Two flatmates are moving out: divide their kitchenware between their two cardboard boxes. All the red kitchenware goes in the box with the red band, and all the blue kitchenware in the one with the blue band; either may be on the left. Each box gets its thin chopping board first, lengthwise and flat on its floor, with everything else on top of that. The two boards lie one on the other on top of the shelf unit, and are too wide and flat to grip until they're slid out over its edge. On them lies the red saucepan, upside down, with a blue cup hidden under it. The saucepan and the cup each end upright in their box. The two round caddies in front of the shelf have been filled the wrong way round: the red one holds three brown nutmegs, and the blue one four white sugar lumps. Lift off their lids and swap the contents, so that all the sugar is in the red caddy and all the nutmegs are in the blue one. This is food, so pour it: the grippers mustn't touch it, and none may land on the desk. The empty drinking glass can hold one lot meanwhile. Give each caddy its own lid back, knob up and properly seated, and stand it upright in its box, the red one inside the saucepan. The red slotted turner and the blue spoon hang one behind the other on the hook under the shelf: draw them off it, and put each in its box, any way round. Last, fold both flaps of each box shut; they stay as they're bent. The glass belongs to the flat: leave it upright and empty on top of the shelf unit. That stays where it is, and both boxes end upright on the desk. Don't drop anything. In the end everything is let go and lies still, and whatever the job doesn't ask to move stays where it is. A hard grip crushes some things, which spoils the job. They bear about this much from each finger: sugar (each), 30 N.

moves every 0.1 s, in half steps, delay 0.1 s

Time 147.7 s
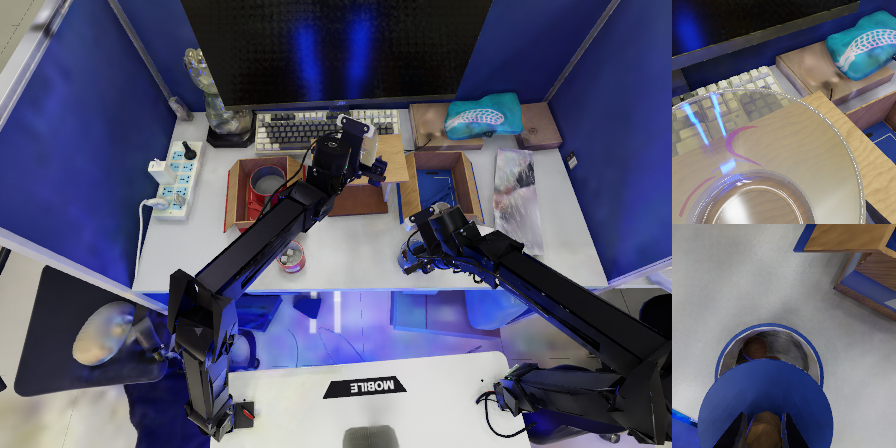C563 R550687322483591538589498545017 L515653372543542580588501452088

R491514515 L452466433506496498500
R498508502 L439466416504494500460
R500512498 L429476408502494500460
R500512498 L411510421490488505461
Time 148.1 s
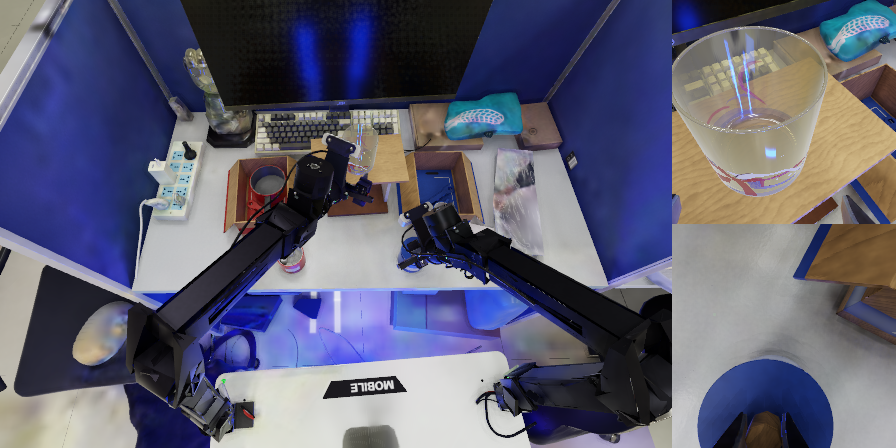C563 R548690326482590541589498545017 L507650356544542579587500451066

R500512498 L393536440477482509480
R500510496 L381560451467478512492
R500506496 L379568449465478514500
R500504496498500500540 L383568447465480514500
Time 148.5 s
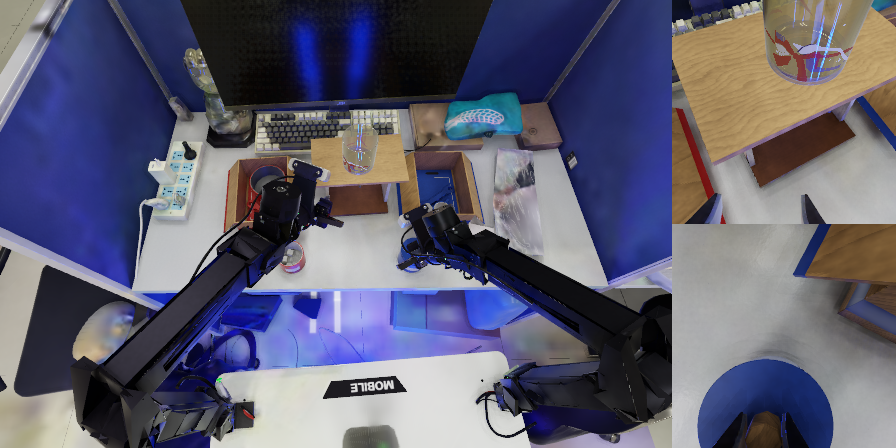C563 R548691326482589541589498545017 L486658343534558574592498460037

R500504496498500500540 L383568445465480514500
R500502496498500500540 L383568445463480514500
R500498496498500500540 L383568443463480516500
R500498496498500500529 L383568443465482516500
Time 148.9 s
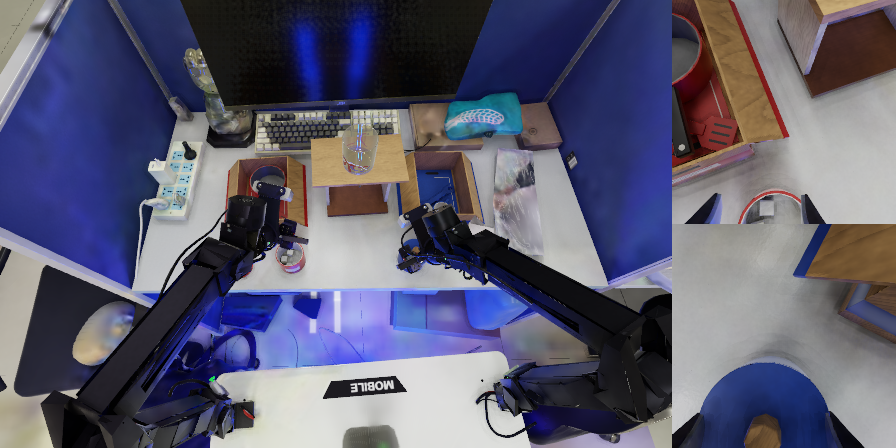C563 R548691326482590540589498545073 L466670333521576561596496472037

R500498498500498500515 L383568441465482516500
L383566441465484516500
L383564441463484516500
L407552450471488514500
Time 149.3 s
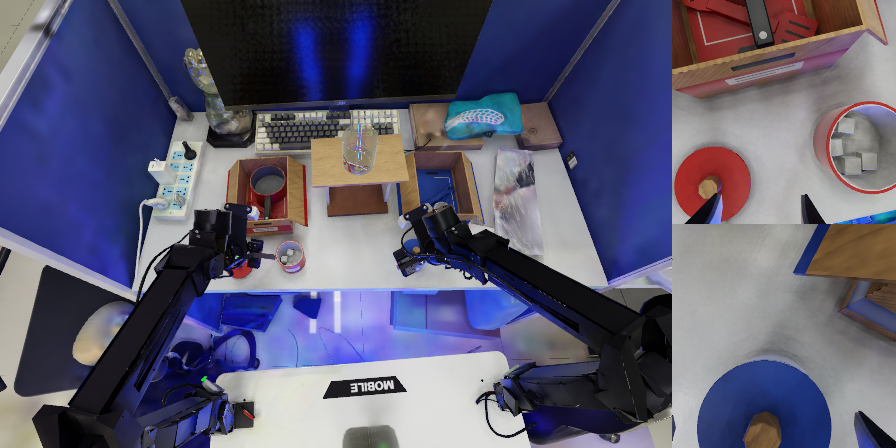C563 R548691326482590540589498545088 L448680324510588547598498482037

L430542460477492511500
L461522478488496507500
L479512489494498506500
L490506493496498506500
